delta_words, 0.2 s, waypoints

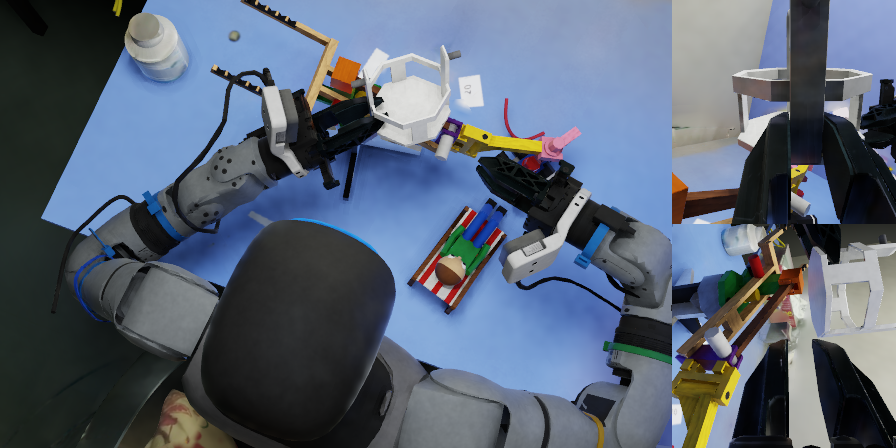R 159 768 231, -80 18 57, -5 -97 23, 14. L 41 749 287, 89 -33 31, 24 -23 -94, 16. Camera 1008, 0 98 22, 100 0 0

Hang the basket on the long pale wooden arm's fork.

R right 1 near 1 tipaway 0 close 1 L left 70 up 70 away 40 tipaway 6 ccw 17 tipright 15 close 16
